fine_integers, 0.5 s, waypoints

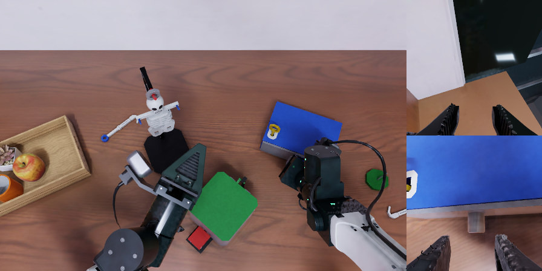R 357 -224 66, 69 -1 -73, -37 -87 -34, 37. L 288 9 315, 84 -46 28, -33 -3 94, 22. Camera 74 -4 803, 44 1 -90, 0 -100 -1
35655,-22448,6622,-26664,7215,-10620,3668,28800,863,31488,12284,5823,10674,2183

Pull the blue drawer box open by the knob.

36636,-22519,3808,-26774,7256,-10348,3610,28815,853,31460,12301,5816,10685,2154
